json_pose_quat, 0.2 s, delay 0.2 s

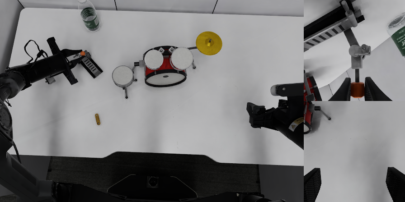R 268 -265 274, 56 11 -82, 16 -99 -2, 76. L 463 293 96, 63 -57 -53, 78 48 41, 15. Camera 100 16 864, 27 2 -96, 6 -100 0
{"right": {"position": [0.268, -0.265, 0.274], "rotation": [0.034, -0.951, -0.074, -0.300], "gripper": 0.076}, "left": {"position": [0.463, 0.293, 0.096], "rotation": [0.484, 0.505, 0.712, -0.057], "gripper": 0.015}}

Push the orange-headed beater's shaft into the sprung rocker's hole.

{"right": {"gripper": 0.075}, "left": {"position": [0.465, 0.294, 0.088], "rotation": [0.485, 0.502, 0.713, -0.060], "gripper": 0.000}}
